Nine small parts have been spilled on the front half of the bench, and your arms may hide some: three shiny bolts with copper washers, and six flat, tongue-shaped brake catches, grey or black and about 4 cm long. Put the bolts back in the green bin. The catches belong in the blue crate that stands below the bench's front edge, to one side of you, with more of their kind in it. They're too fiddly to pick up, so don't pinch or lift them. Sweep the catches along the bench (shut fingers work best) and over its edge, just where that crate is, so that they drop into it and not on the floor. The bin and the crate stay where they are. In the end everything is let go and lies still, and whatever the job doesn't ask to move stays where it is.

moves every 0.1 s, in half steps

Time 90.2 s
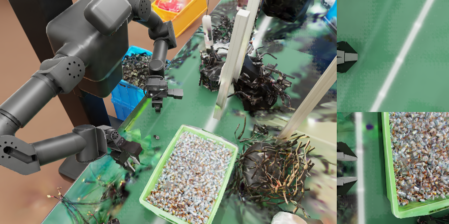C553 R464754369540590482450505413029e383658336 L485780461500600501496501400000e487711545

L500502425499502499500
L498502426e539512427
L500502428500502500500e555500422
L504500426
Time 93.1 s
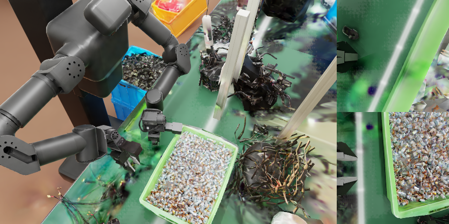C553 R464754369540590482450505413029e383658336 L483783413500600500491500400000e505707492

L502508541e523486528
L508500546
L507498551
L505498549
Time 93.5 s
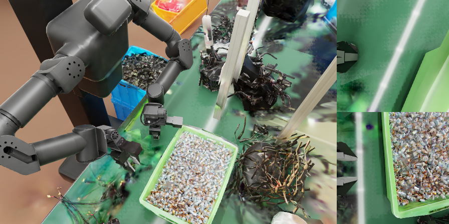C553 R464754369540590482450505413029e383658336 L484784423500600500491500400000e510705500

L504500556
L504500565e520482552
L505500571e521478556
L510498570
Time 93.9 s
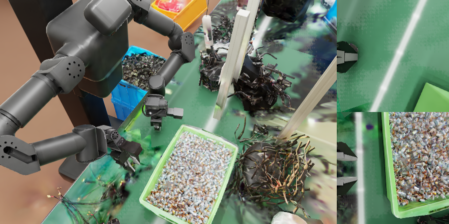C553 R464754369540590482450505413029e383658336 L485784436500600500491500400000e513702511

L509500572
L507500571
L506498569
L507498571
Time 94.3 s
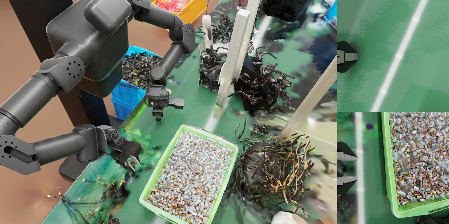C553 R464754369540590482450505413029e383658336 L487784451500600500491500400000e514698525

L506500572
L506500572
L507498571
L507498571
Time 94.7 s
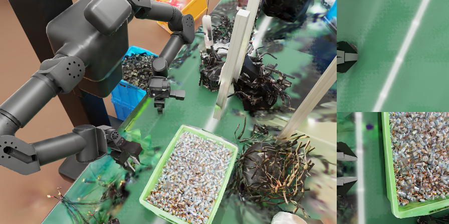C553 R464754369540590482450505413029e383658336 L488784465500600500491500400000e512692538

L507500571
L507500571
L507498571
L507498571
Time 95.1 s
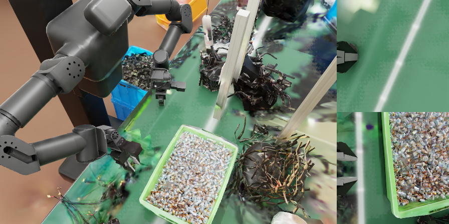C553 R464754369540590482450505413029e383658336 L489784478500600499491499400000e510686549

L506498572
L509500572
L509500572
L509498572e460462553
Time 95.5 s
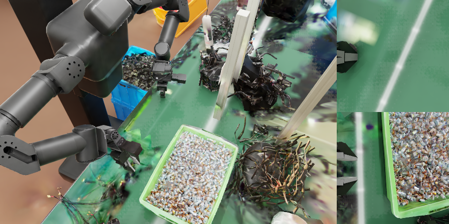C553 R464754369540590482450505413029e383658336 L491784494500600499490499400000e503677561

L507498571e457462551
L507500571
L509500572
L510500576
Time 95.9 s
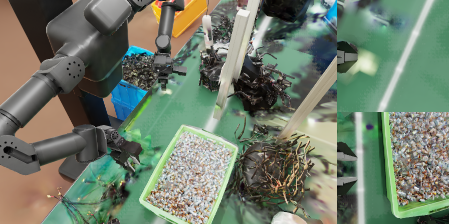C553 R464754369540590482450505413029e383658336 L492784508500600499490499400000e495669570

L510500576
L512500575
L512502572
L510502570501498499500
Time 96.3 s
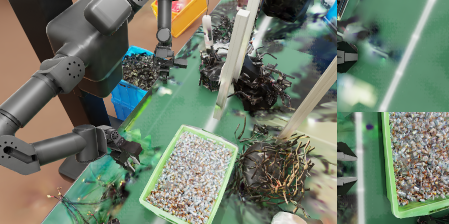C553 R464754369540590482450505413029e383658336 L494784521500600499491499400000e489662575

L510500562501484499500
L507500554503470500500
L504500548501464501500
L501500545500464500500
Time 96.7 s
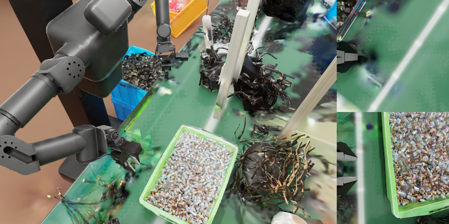C553 R464754369540590482450505413029e383658336 L495784533500600499512499401000e484656578

L496502554501472499500
L487502560503482500500
L485500568501490501500
L486500567
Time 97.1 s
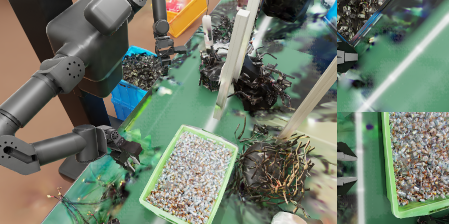C553 R464754369540590482450505413029e383658336 L493784544500600498523498403000e479652580

L490500548e497480500
L491496538e500482500
L491494536
L492494537
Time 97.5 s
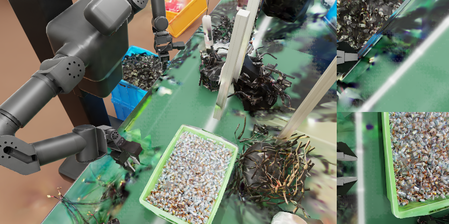C553 R464754369540590482450505413029e383658336 L492783552500600499524499403000e477648580

L495494528
L498498517
L499484513
L497468511
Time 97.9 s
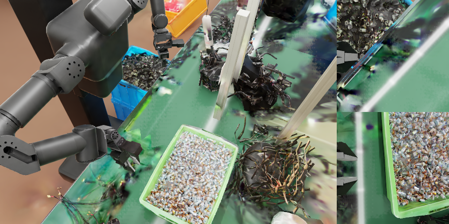C553 R464754369540590482450505413029e383658336 L491781555500600499524499403000e476645581

L500476508
L501492501
hold
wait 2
L504490493500502500514
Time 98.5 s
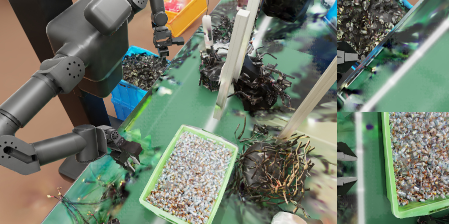C553 R464754369540590482450505413029e383658336 L491778556500600499523499403001e473642581

L507480487500502500509
L515464476501500499525
L522450466501498499518
L526444458499500499532
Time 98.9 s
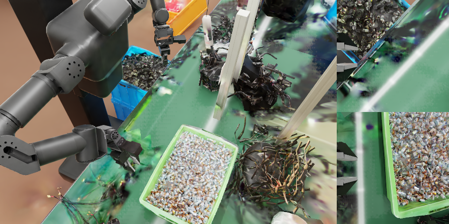C553 R464754369540590482450505413029e383658336 L493770551500600500523500403028e471638581

L527442460499500499522
L522456468499500499522
L518470476499500499512
L510486490500500500507
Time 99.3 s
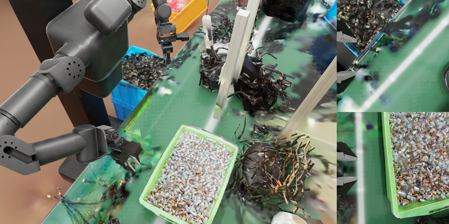C553 R464754369540590482450505413029e383658336 L496763545500600500523500403053e468635581

L506494497
hold
hold
hold
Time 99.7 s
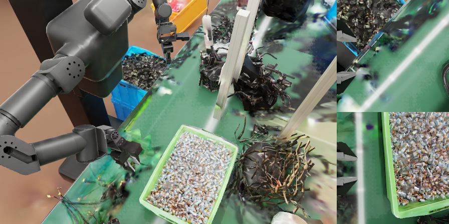C553 R464754369540590482450505413029e383658336 L497762545500600500523500403053e468635581

hold
hold
hold
hold
